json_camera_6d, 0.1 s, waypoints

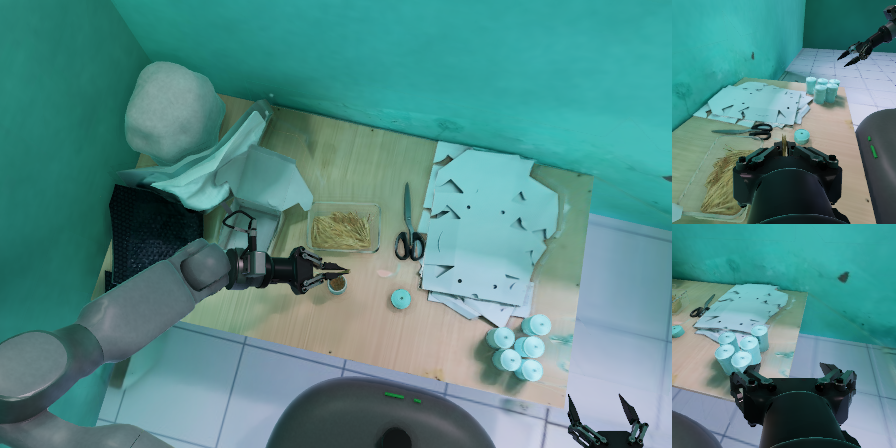R 502 335 1075, -1 -65 76, 100 -2 0, 97. L 17 96 1120, 86 6 51, 5 98 -21, 6. Camera 1236, -1 -22 -98
{"right": {"position": [0.502, 0.335, 1.075], "rotation": [-0.010, -0.763, -0.646, 1.000, -0.015, 0.002], "gripper": 0.097}, "left": {"position": [0.017, 0.096, 1.120], "rotation": [0.513, -0.206, -0.833, 0.055, 0.977, -0.208], "gripper": 0.006}}

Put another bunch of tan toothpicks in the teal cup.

{"right": {"position": [0.502, 0.335, 1.075], "rotation": [-0.010, -0.763, -0.646, 1.000, -0.015, 0.002], "gripper": 0.097}, "left": {"position": [0.016, 0.105, 1.120], "rotation": [0.419, -0.229, -0.878, 0.074, 0.973, -0.219], "gripper": 0.002}}
